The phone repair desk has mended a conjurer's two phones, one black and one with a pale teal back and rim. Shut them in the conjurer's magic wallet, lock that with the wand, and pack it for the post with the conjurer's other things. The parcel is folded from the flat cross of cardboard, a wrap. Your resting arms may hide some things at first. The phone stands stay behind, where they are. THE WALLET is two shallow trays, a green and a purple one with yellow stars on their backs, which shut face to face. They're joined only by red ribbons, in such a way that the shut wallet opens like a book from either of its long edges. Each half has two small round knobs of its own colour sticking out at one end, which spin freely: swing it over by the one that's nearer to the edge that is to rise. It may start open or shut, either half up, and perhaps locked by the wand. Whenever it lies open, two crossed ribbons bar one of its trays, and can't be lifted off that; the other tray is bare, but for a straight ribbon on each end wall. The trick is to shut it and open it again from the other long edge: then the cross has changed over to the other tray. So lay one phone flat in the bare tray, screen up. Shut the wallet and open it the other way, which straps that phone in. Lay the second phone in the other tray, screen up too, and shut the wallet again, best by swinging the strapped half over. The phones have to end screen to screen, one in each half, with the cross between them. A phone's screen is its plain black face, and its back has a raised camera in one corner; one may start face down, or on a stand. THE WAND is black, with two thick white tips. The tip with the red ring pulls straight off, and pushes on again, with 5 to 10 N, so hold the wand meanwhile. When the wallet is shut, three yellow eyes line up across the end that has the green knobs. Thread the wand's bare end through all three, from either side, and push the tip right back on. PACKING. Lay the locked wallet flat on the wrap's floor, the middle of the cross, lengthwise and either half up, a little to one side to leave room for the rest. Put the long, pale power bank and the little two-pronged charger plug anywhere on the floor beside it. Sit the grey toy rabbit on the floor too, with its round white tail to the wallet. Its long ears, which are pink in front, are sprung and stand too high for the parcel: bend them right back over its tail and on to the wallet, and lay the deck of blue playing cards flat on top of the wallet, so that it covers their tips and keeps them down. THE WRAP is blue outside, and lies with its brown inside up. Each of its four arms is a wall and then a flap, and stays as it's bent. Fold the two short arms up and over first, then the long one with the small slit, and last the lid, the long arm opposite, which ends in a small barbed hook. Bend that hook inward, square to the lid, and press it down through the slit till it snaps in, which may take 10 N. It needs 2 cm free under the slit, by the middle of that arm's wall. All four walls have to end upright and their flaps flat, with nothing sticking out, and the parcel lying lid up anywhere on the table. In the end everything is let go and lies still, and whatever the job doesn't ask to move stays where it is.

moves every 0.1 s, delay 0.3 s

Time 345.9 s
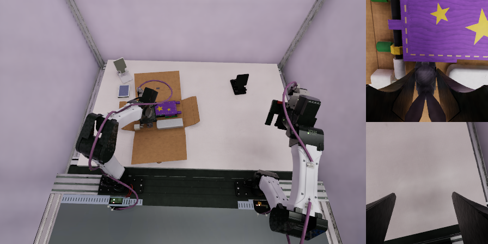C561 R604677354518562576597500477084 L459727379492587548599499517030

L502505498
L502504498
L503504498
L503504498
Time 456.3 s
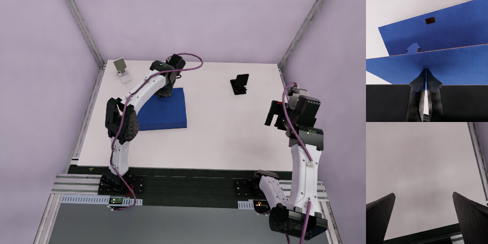C561 R604678354518563576597500477085 L475697398478586545593533484000

R500497501 L501513507497501500500
R499497502 L501513507497501500500
R499497502 L501515507496501500500
R499497502 L501514505496501500500
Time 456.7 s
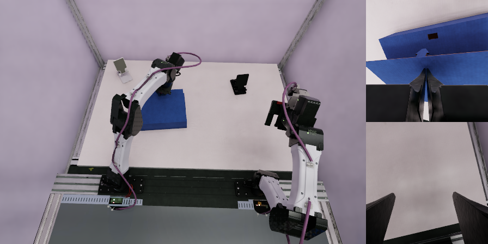C561 R604678354518563576597500477085 L474701404476587544593534484000

R500497501 L501513504496500500500
R500497501 L501513502496500500500
R500497501 L501510500496500499500
R499497501 L501510499496501499500
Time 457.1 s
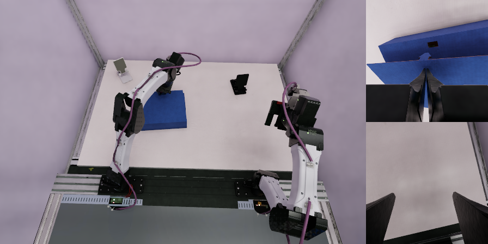C561 R604678354518563576597500477085 L473704407475587543592535483000

R499497501 L500511499496501500500
R500497501 L501510498496501500500
R500498501 L501509497496500499500
R500498501 L501508496496500499500
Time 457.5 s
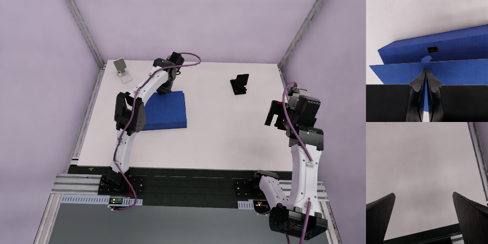C561 R604678354518563576597500477085 L473705408475587542592535483000

L501506496497500499500
L501506495497500499500
L502506495497500499500
L502506495497500499500
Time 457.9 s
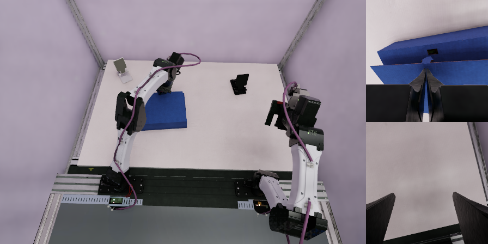C561 R604677354518562576597500477085 L473706409475587542592535482000

L502506495497500499500
L502506495497500499500
L502506495497500499500
L502506495497500499500
L501506495497500499500
L501506495497500499500
L501506495497500500500
L501506495497500500500
L501505495
L501505495
L501505495
L501505495
L501505495
L500505495
L500503496
L500502496
L500502496
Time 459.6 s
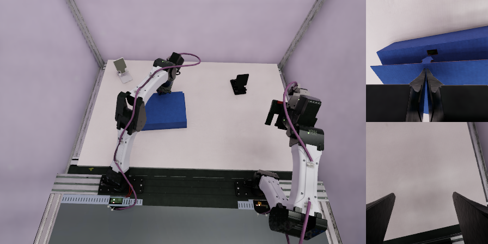C561 R604677354518562576597500477085 L473707409475587541592535482000

L500501496
L500502496
L500503496
L500506497497500501500
L500509497497500501500
L500512497496500501500
L500512497496500501500
L500513496496500501500
L501514496495500500500
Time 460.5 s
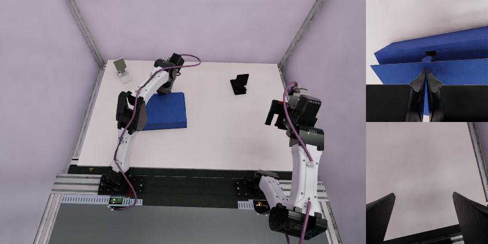C561 R604677354518562576597500477085 L473709409474588540592535481000

L501516494494500500500
L502518492493500500500
L502521490492500499500
L503527489490500499500
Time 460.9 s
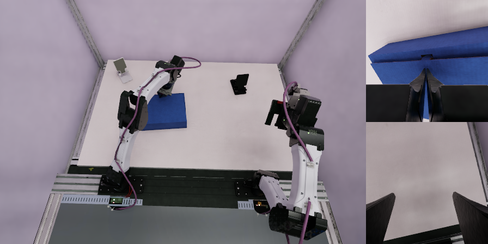C561 R604677354518562576597500477085 L473713409473589537591536480000

L503531487489500499500
L504535486488500499500
L504533485488499499500
L500500500500500500500
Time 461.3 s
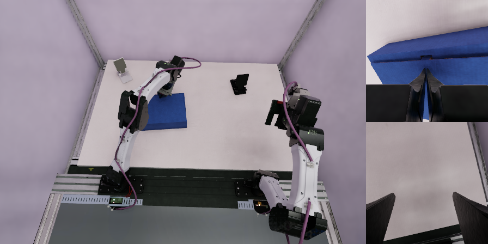C561 R604677354518562576597500477085 L473713409473589536591536480000

L500500500
L500500500
L500499499
hold
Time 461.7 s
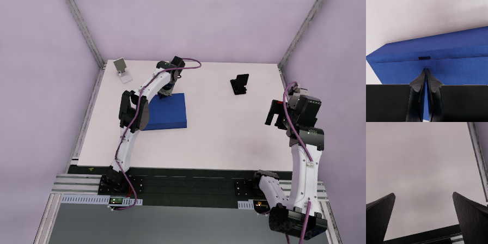C561 R604677354518562576597500477085 L473714409473590535591536479000

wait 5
L500498499
L500496499
L500487499502500499500
L500478499504500498500
L494463497507499495514
L488449496510498493506
L474436490512496491513
L461427487514494490505
L451429481515493489520
L447436478515493489513
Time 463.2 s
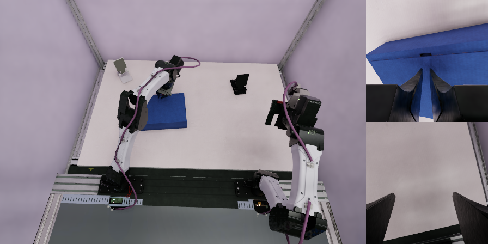C561 R604677354518562576597500477085 L472711408476590536593532480008

L454449475513495491520
L462458477512496492512
L469465478511498493509
L481476485509499495500
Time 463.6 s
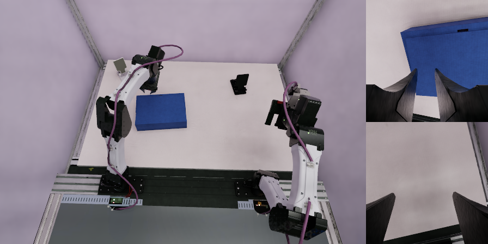C561 R604677354518562576597500477085 L457693402481588543597524493027

L480477482509499496512
L478475480511499496512
L472474473512498495509
L477474479511498496500
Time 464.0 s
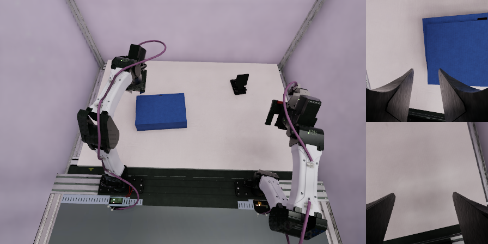C561 R604677354518562576597500477085 L448686395485587547598518499037

L479474479513498496512
L481479477513499497512
L477485468512498497509
L481484476511498498500
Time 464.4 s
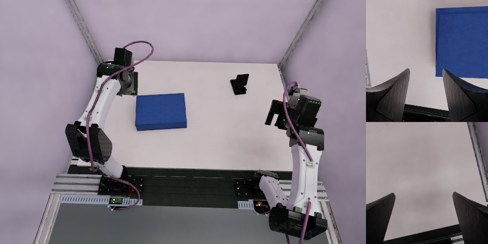C561 R604677354518562576597500477085 L440682388487585551599513505049

L483482476513498498512
L485486475514499498512
L481493467513498498509
L485491475512498499500
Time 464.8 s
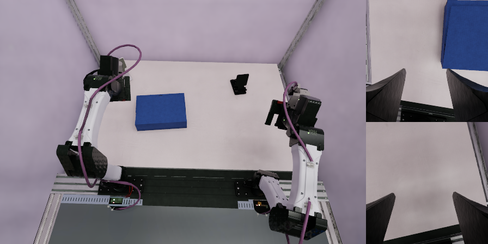C561 R604677354518562576597500477085 L433679379487581557599508510061

L489489479514499499512
L492494484513500500512
L491501482511500500508
L492498483511499501500
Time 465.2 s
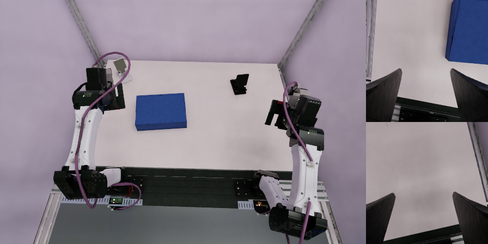C561 R604677354518562576597500477085 L427676369487576564599503516074

L494494489511500501500
L496495493509501501500
L496497496508501501500
L497498496507501502500
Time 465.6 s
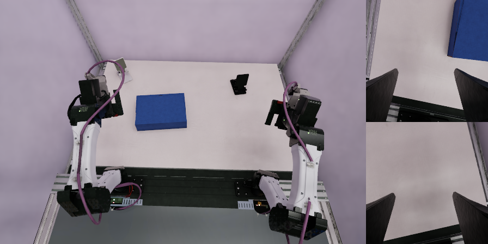C561 R604677354518562576597500477085 L425677362486571569598500519084

L497499496507501502500
L497497495508501502500
L496497495508500502500
L497497498507500502500
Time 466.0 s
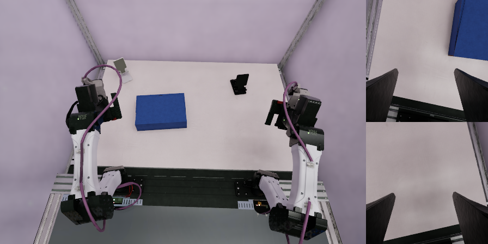C561 R604677354518562576597500477085 L424678359486569571598499520084

L498496501506501502500
L499496503505502502500
L499496504505501502500
L499497503504501503500
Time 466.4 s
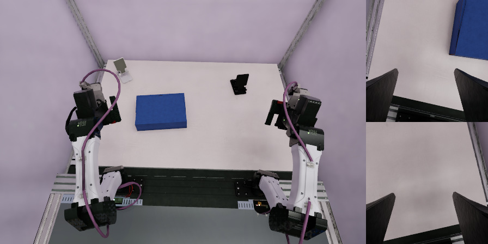C561 R604677354518562576597500477085 L423678356486566573598498521084

L499497504504501503500
L499497503504501503500
L498497503504501503500
L498497503504501503500
L498497503504501503500
L499497503504501503500
L499497503504501503500
L499497503504501503500
L498497504504501503500
L498497503504501503500
L498496503504501502500
L499496503503501502500
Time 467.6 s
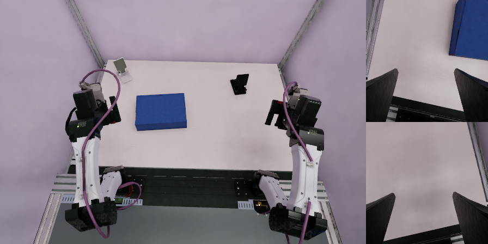C561 R604677354518562576597500477085 L423678356486566574598498521084

L499496502503501502500
L499496502503501502500
L499496502503501502500
L499496502503501502500
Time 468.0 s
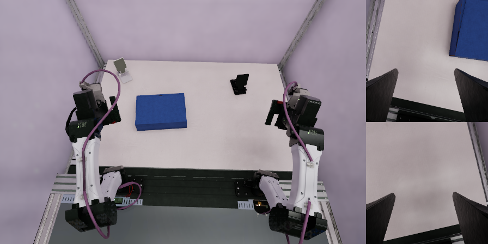C561 R604677354518562576597500477085 L423678357486565574598498520084

L499496502503501502500
L499496502503501502500
L499497502503500502500
L500498501
hold
L499501501
L499501501
L499502501
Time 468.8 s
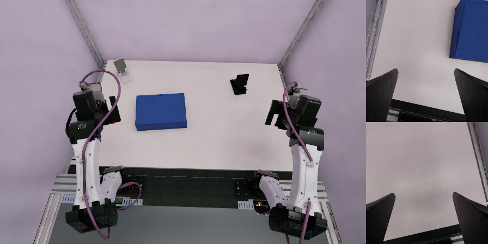C561 R604677354518562576597500477085 L423677357486563576598499520084

hold
hold
hold
hold
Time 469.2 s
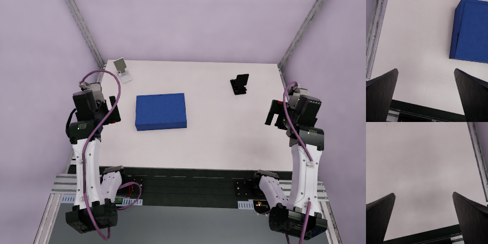C561 R604677354518562576597500477085 L423677357485563576598499520084

hold
hold
hold
hold
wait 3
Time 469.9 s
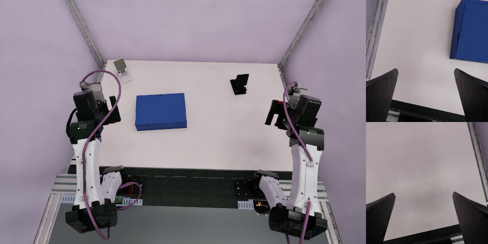C561 R604677354518562576597500477085 L423678357485563576598499520084

hold
hold
hold
hold
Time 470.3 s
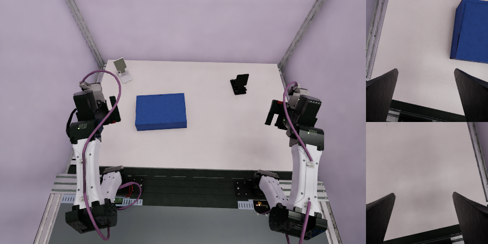C561 R604677354518562576597500477085 L423678357485563576598499520084

hold
hold
hold
hold
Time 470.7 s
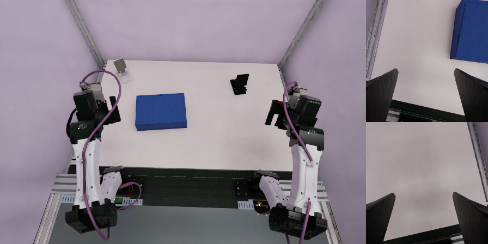C561 R604677354518562576597500477085 L423678357485563576598499520084

done
